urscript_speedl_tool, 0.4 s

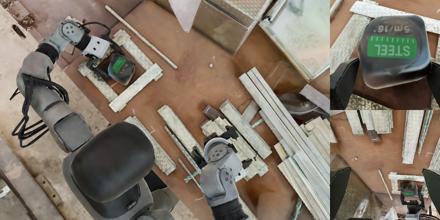R 113 900 81, -2 93 37, -84 18 -51, 81. L -149 1067 315, 71 57 -42, -51 0 -86, 73. Camera 1090, 0 99 17, 100 0 0

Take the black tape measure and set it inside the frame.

speedl(in_tool([0.000, 0.000, 0.000, 0.00, 0.00, 0.00]), a=5) # right
rq_move(0) # right
speedl(in_tool([0.001, 0.000, 0.000, 0.00, 0.00, 0.00]), a=5) # left
rq_move(0) # left
